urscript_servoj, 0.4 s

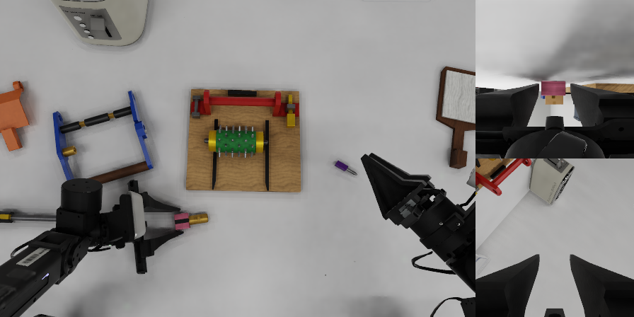R joints 8 44 39 -5 -32 50, 279 -173 269, 75 64 -15, -27 51 82, 37. L joints -9 85 20 5 55 54, 215 123 10, 16 -85 -50, 98 18 -1, 41. Camera 160 5 759, 24 0 -97, 2 -100 0
servoj([0.1397, 0.7616, 0.6868, -0.0955, -0.5533, 0.8790]) # right
rq_move(148) # right
servoj([-0.1616, 1.4817, 0.3486, 0.0936, 0.9626, 0.9485]) # left
rq_move(137) # left

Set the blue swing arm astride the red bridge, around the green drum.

rq_move(145) # right
servoj([0.0250, 1.4380, 0.5091, -0.3931, 1.0115, 1.2666]) # left
rq_move(162) # left
